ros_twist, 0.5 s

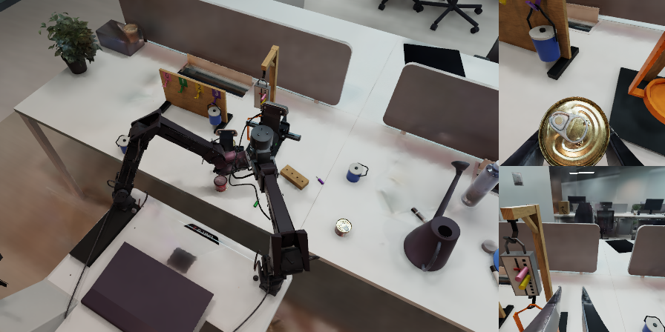R 365 -129 371, 99 11 -2, 11 -99 1, 20. L 364 77 95, 79 42 -45, 46 -89 -1, 52. Camera -399 -448 1189, 53 30 -80, 49 -87 0

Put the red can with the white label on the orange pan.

right_twist: {linear: {x: 0.000, y: 0.000, z: 0.000}, angular: {x: 0.00, y: 0.00, z: 0.00}}
right_gripper: {position: 0.020}
left_twist: {linear: {x: 0.014, y: -0.109, z: 0.015}, angular: {x: 0.01, y: 0.00, z: -0.13}}
left_gripper: {position: 0.010}
